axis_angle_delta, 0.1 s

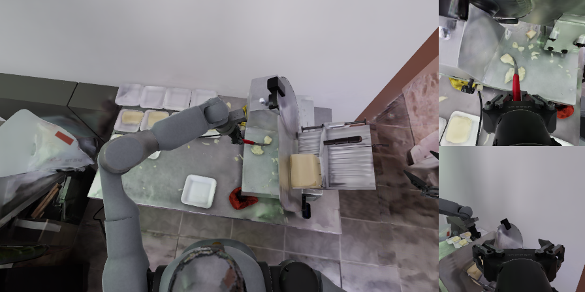R 293 -577 597, 84 48 -26, 50 -87 3, 102. L 536 -140 234, 4 -42 -91, -99 -10 0, 18. Camera 69 -23 1247, 41 -1 -91, -3 -100 0

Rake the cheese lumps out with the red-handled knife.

left position: -0.3 -1.4 1.9; rotation: -0.71 -0.67 0.24 0.8; gripper: 0.0
